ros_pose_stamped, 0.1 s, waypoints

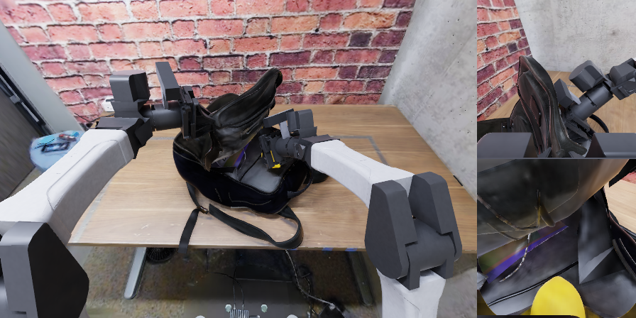R 550 -78 102, 67 42 -61, 52 -85 -1, 54. L 484 85 299, 41 -90 -13, -91 -40 -13, 14. Camera 38 22 641, 69 1 -72, 1 -100 -1
right_pose: {position: {x: 0.5503, y: -0.0777, z: 0.1016}, orientation: {x: -0.866, y: -0.241, z: -0.420, w: 0.125}}
right_gripper: {position: 0.0545}
left_pose: {position: {x: 0.4842, y: 0.0851, z: 0.2986}, orientation: {x: 0.606, y: -0.446, z: 0.575, w: 0.320}}
left_gripper: {position: 0.0142}

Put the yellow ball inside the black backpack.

right_pose: {position: {x: 0.5484, y: -0.0775, z: 0.0970}, orientation: {x: -0.874, y: -0.237, z: -0.405, w: 0.123}}
right_gripper: {position: 0.0684}
left_pose: {position: {x: 0.4838, y: 0.0848, z: 0.2986}, orientation: {x: 0.605, y: -0.447, z: 0.575, w: 0.321}}
left_gripper: {position: 0.0000}
